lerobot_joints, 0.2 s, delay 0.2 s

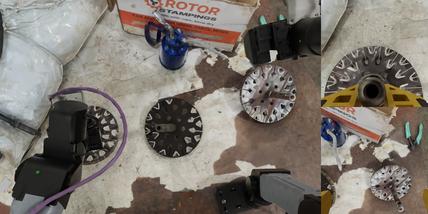R joints -14 76 97 -82 -6 -12, 274 -278 303, 48 -1 -88, -1 -100 1, 93. L joints -25 60 43 -39 -12 -16, 258 147 133, 58 -4 -81, -9 -100 -2, 18. Camera 57 10 801, 28 -7 -96, -26 -97 0
{"right_j1.pos": -13.7, "right_j2.pos": 76.3, "right_j3.pos": 96.7, "right_j4.pos": -82.2, "right_j5.pos": -5.9, "right_j6.pos": -12.0, "right_grip.pos": 100, "left_j1.pos": -25.2, "left_j2.pos": 59.5, "left_j3.pos": 42.8, "left_j4.pos": -39.3, "left_j5.pos": -12.3, "left_j6.pos": -15.6, "left_grip.pos": 19}

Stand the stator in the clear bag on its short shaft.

{"right_j1.pos": -13.7, "right_j2.pos": 76.3, "right_j3.pos": 96.7, "right_j4.pos": -82.2, "right_j5.pos": -5.9, "right_j6.pos": -12.0, "right_grip.pos": 100, "left_j1.pos": -28.4, "left_j2.pos": 50.2, "left_j3.pos": 35.8, "left_j4.pos": -36.9, "left_j5.pos": -15.6, "left_j6.pos": -17.9, "left_grip.pos": 14}
